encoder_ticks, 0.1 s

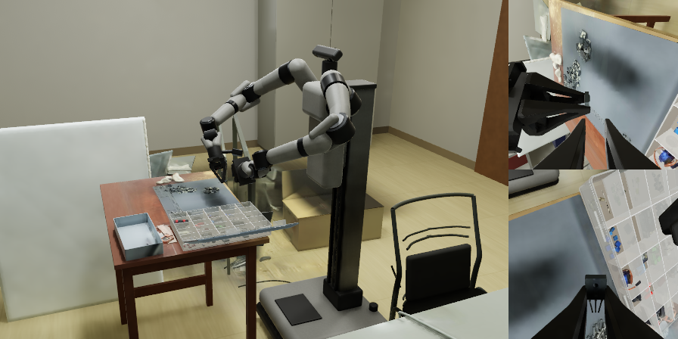R joints -50 44 -60 -89 -23 -43 -50, 416 -43 119, -9 52 -85, 33 82 47, 14. L joints -48 56 -68 -106 -47 -34 -6, 381 23 148, 13 -81 -58, -10 57 -82, 16. Camera 911 1702 823, -32 -88 -34, -94 34 0
1476,2543,1363,1032,1783,1564,1475,14,1500,2690,1271,840,1508,1666,1976,16

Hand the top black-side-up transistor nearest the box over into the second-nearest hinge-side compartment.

1479,2542,1361,1026,1791,1573,1479,8,1505,2672,1270,848,1501,1681,1966,16
